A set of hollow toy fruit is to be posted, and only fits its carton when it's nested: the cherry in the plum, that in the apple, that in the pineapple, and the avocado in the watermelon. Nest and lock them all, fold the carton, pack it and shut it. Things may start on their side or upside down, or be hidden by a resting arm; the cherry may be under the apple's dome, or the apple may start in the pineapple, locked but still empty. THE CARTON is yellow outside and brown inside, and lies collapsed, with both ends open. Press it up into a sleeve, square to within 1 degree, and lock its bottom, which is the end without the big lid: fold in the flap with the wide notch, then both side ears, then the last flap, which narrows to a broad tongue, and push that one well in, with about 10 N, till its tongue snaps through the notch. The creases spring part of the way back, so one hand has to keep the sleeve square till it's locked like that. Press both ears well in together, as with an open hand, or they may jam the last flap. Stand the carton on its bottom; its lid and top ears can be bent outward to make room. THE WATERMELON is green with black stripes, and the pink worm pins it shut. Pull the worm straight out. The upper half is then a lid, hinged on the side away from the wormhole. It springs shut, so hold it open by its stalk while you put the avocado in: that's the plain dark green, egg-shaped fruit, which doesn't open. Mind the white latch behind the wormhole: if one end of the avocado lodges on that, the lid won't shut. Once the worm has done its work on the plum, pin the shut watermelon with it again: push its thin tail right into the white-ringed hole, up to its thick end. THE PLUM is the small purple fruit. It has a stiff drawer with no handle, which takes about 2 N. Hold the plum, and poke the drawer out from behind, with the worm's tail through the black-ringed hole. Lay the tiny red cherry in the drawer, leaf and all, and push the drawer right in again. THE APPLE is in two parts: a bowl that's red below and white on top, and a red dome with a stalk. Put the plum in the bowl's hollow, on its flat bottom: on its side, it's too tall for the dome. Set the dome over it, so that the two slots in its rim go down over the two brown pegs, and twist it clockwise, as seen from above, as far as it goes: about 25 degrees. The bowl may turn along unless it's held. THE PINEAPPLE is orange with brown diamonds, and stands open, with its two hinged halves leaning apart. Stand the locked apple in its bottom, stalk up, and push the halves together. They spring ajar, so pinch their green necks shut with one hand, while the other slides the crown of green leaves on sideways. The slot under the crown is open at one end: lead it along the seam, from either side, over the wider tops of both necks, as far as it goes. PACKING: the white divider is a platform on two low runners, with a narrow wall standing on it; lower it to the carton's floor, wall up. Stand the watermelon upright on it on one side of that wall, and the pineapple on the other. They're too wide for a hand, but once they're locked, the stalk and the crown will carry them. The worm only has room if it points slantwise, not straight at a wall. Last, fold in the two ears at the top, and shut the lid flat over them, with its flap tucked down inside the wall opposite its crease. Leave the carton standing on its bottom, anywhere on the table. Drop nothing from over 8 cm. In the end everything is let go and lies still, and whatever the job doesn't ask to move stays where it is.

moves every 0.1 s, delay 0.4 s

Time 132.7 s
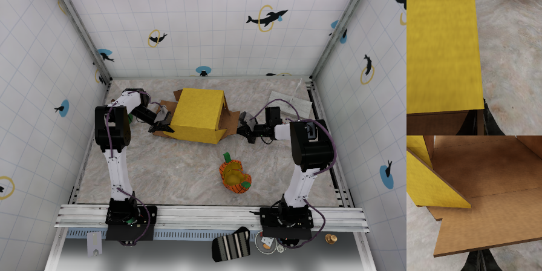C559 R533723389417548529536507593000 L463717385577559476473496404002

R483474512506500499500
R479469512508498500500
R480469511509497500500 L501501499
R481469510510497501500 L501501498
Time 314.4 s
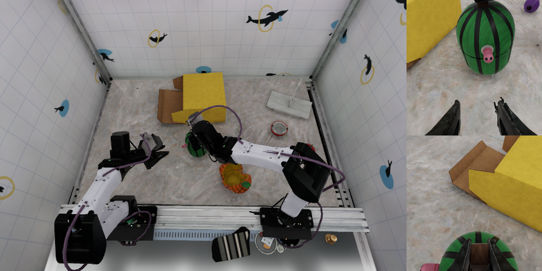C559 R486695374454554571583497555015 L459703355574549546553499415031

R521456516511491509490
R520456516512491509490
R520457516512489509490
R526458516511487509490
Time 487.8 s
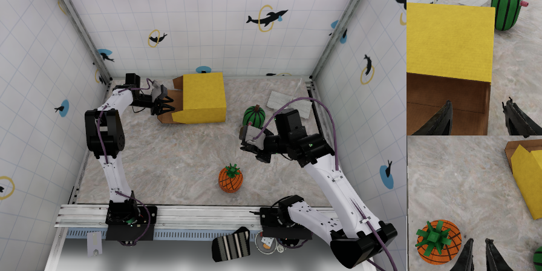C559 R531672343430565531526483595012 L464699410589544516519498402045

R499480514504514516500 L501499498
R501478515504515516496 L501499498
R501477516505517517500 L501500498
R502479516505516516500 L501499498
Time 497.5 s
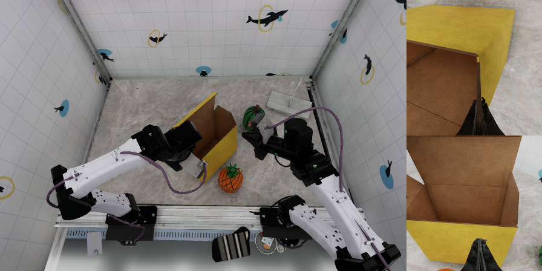C559 R531663350428539557562501578000 L485680338520592535441539429002

L493497514522491488499
L491500512519492491499
L489502510515493493499
L488503509512493495499
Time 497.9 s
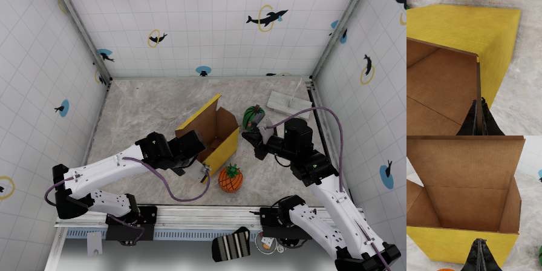C559 R531663350428539557562501578000 L486681337520589541442544432002

L488504508510493497499
L488503509505493501499
L488503510502493504499
L489502509498493507499
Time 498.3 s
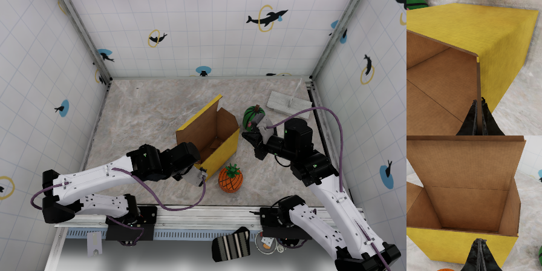C559 R531663350428539557562501578000 L486681336529581552446558439002

L490501510496493508499
L489500509495493509499
L488500507494494509499
L490498508495495508499
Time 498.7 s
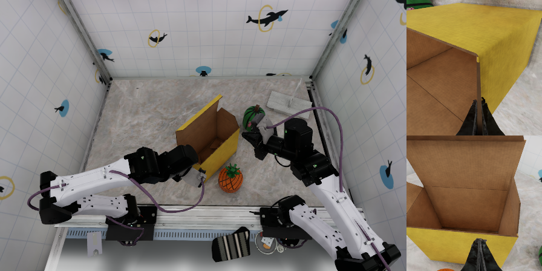C559 R531663350428539557562501578000 L486681336530579554448561441002

L491497510495494507499
L491497509498495505499
L491498508501496503499
L491498506502496502499
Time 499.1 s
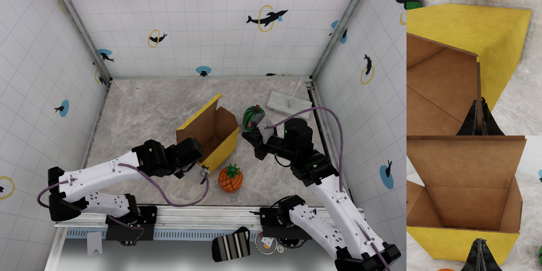C559 R531663350428539557562501578000 L486681337523584548444552435002

L491498506503496501499
L491498506503496501499
L491498506503496501499
L491498506503496501499
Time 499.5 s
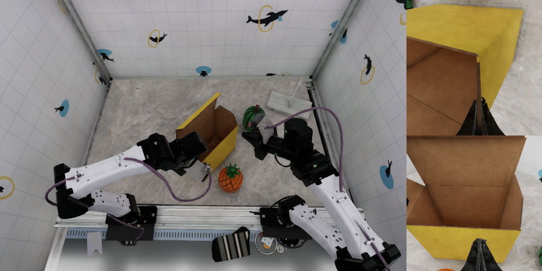C559 R531663350428539557562501578000 L487681338519588544443546432002

L491498506503497501499
L493498504502497501499
L495498503502498501499
L497498503
L499498503
L501498503502499498499
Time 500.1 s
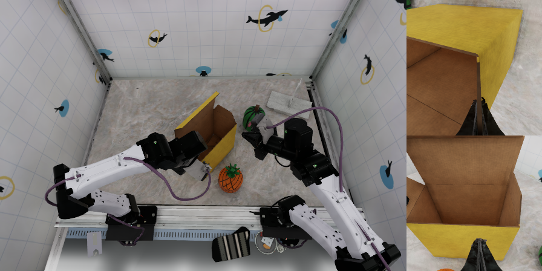C559 R531663350428539557562501578000 L485681338517588544444546431002

L502497502502499498499
L503497502502500498499
L504497502
L504498502
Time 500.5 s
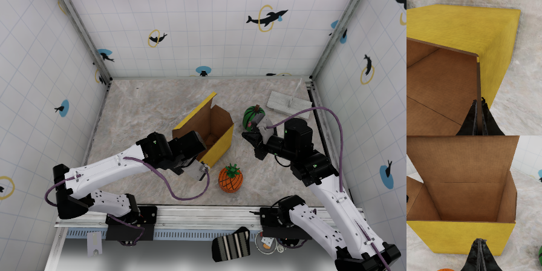C559 R531663350428539557562501578000 L483682338514588544443544430002

L504498501
L504498501
L504498501
L504499501
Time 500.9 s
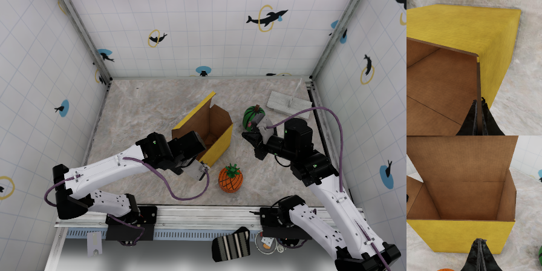C559 R531663350428539557562501578000 L483681339514588545444545430002

L503499500
L502500500
L502500499
hold
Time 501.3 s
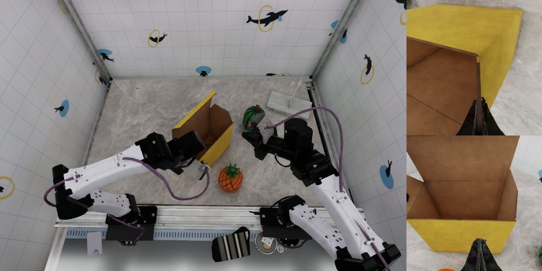C559 R531663350428539557562501578000 L483681339515588546444546431002

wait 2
R491496512502503501500
R482492523504505502500
R480487528506506504500
R476488533505507504500
R472485534505506504500
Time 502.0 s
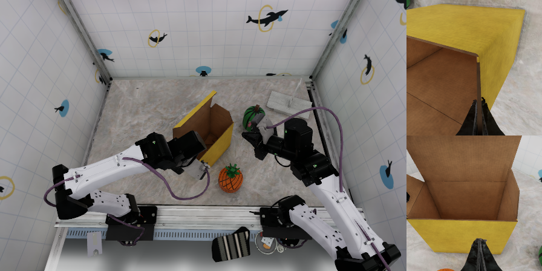C559 R531663349428539557562501578000 L484681339515587547445547431002

R477482525505504504500
R476480527506504505500
R474481528505504505500
R477483524505503504500
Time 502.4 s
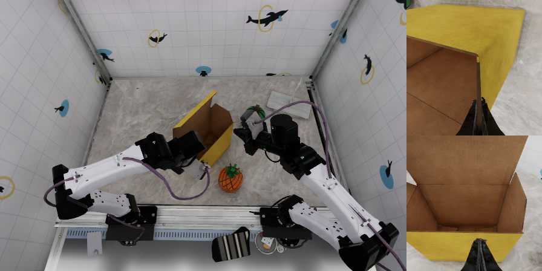C559 R524666356429542557563501578000 L484681339515587547445547431002

R474486526504503504500
R472486527504504504500
R476485523504503504500
R474487524503502504500
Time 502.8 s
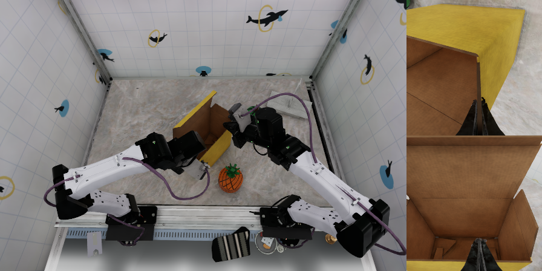C559 R515666362430542558564500577000 L484681339515587547445547431002

R472488526503502504500
R469487527503502504500
R471490525503502503500
R478490522503502503500
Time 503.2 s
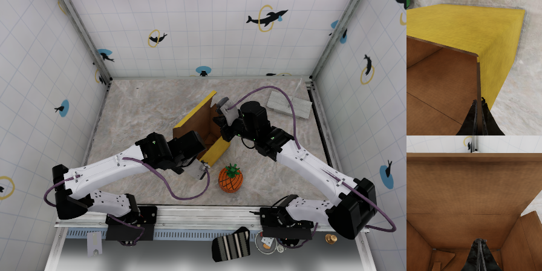C559 R507667368430543558564500577000 L484681339515587547445547431002

R480488522503502504500
R480489522503502504500
R479491522503502504500
R479492521503502503500
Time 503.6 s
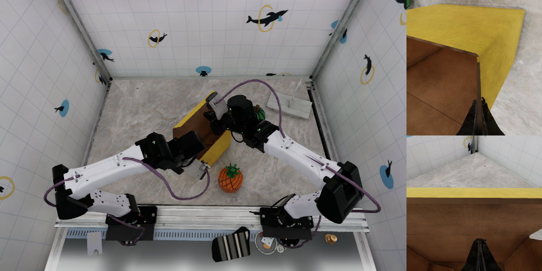C559 R498668375430543557564500577000 L484681339515587547445547431002

R479492521503502503500
R477490521503501504500
R475488520504499505500
R494491509504499505500
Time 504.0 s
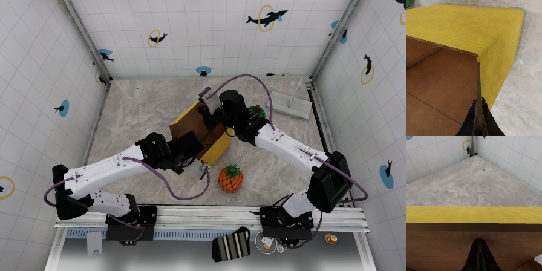C559 R492668380431543558564500577000 L484681339515587547445547431002

R513496496503499504500
R518498491503499504500
R527500484502499503500
R531495484503499504500
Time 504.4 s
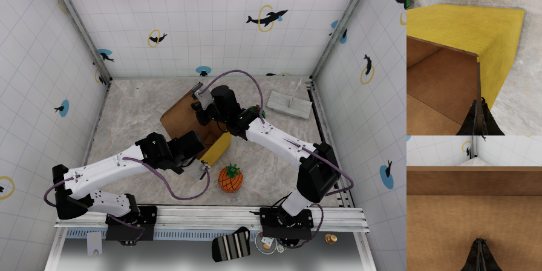C559 R487668385430543558564500577000 L484681339515587547445547431002

R526495486503498504500
R529496489503500503500
R532500491503502503500
R531503492502502502500
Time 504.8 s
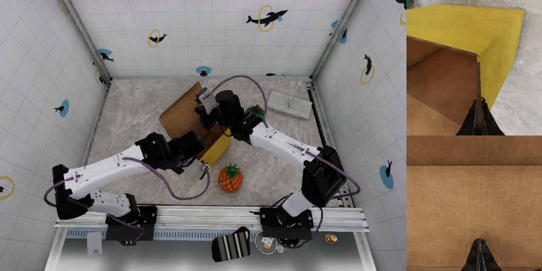C559 R490671382431543558564500577000 L484681339515587547445547431002

R526501495502507501500
R520499499502511501500
R522504504501517500500
R526507510500524499500
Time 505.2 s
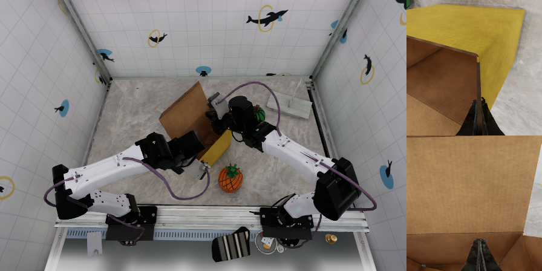C559 R502673378432543560567502575000 L484681339515587547445547431002

R524506513499522499500
R523504514499520500500
R524502517500514500500
R524500520500510501500
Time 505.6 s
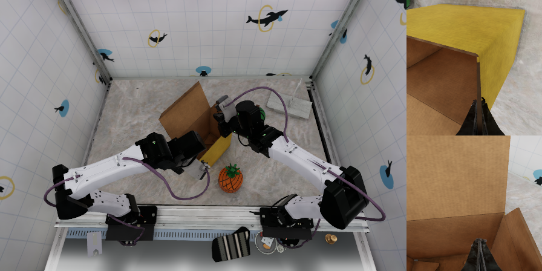C559 R509674377439543566574500568000 L484681339515587547445547431002

R528510519497509499500
R532519519494510497500
R520509504495507497500
R510498491495504497500
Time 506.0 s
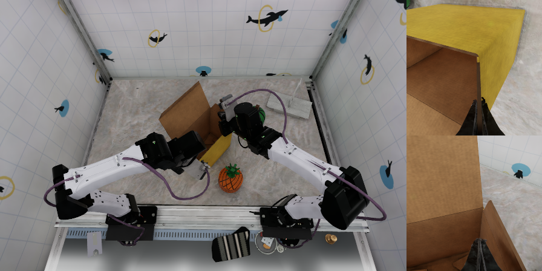C559 R512675380449544574582500557000 L484681339515587547445547431002

R499481481498500499500
R494463476503498502500
R495459468505492504500
R501467463505488505500
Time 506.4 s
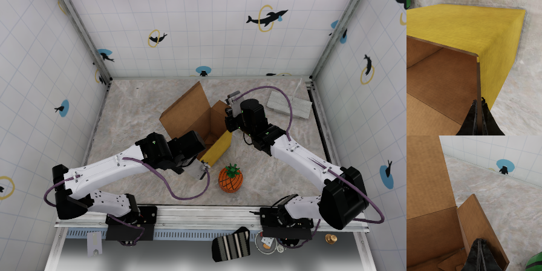C559 R520677385456546577587499550000 L484681339516587547445547431002

R505482472502490503500
R502494470500487501500
R500507471498485498500
R500511469498485498500
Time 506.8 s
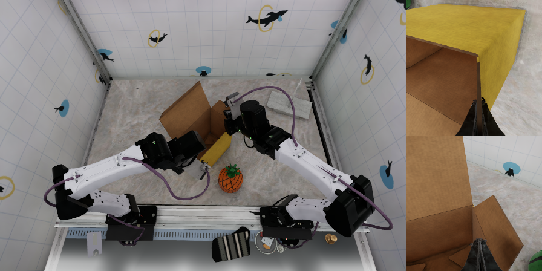C559 R518668377452544576584500553000 L484681339516587547445547431002

R501507472499486498500
R502505477499489499500
R502505481499490499500
R502507484499492499500
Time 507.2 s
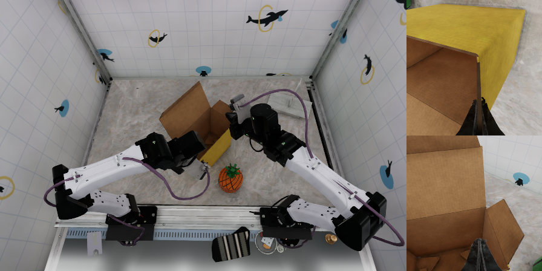C559 R519662370444540573579501561000 L484681339516587547445547431002

R502507485499493499500
R502506486499493499500
R502506487499493499500
R503506487499493499500
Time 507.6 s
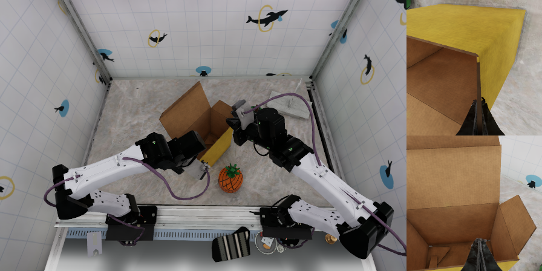C559 R519662362436539566572501570000 L484681339516587547445547431002

R503507490499495499500
R502507492499496499500
R502508495499497499500
R502508496
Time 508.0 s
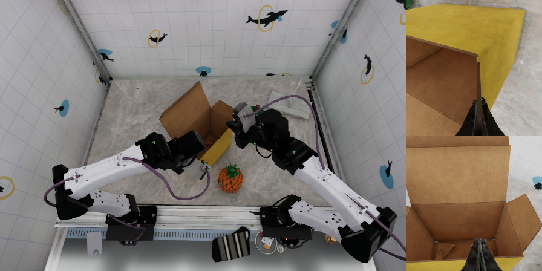C559 R519661359432538563568500573000 L484681339516587547445547431002

R502508496
R502506497
R502505497
R501503498
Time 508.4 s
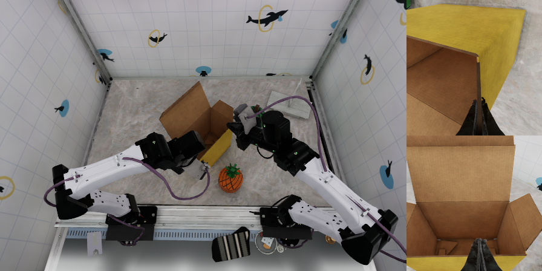C559 R519661358430538561566500575000 L484681339516587547445547431002

R500502499
hold
hold
hold
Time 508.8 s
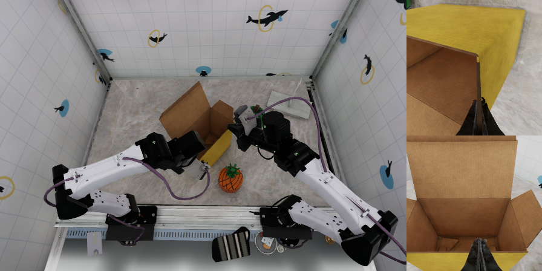C559 R519662357430539560565501576000 L484681339516587547445547431002

R512503510498506499514
R524506520497511499507
R531508525496514499500
R532508526495515499500
R531510526495515499505
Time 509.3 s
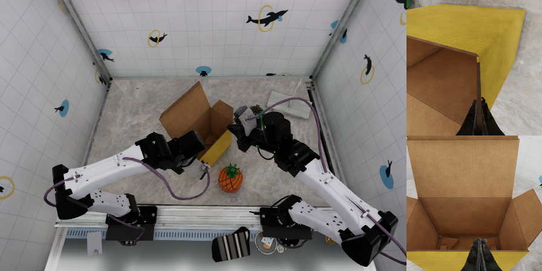C559 R519663357430539559565501576000 L484681339516587547445547431002

R529511527494514499505
R530510529494515499507
R532509530494516500505
R531505529495516500500
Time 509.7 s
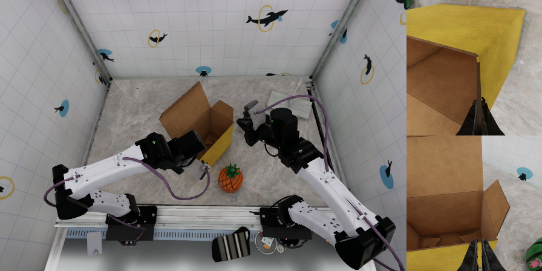C559 R530664365440541569576501565005 L484681339516587547444547431002

R532500530497517501500
R533498531497518501500
R534495532498518500500
R536495534499519500509
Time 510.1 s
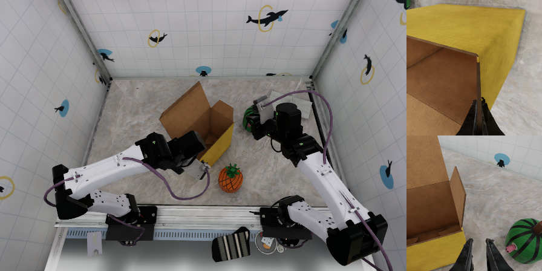C559 R540670373452547574585503553012 L484681339516587547444547431002

R537495534499520500509
R536496533499519500500
R537494535499520499500
R538493536500520499500
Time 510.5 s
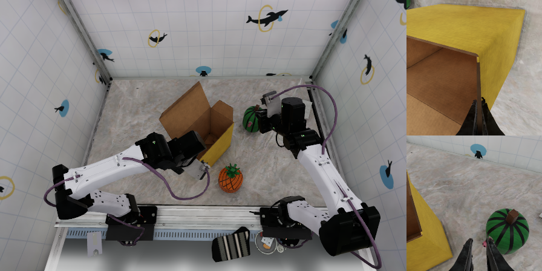C559 R550673381464552577592505540015 L484681339515587547444547431002

R537493536500520499500
R539495535500520499509
R540496536500521499509
R539495535500521499500
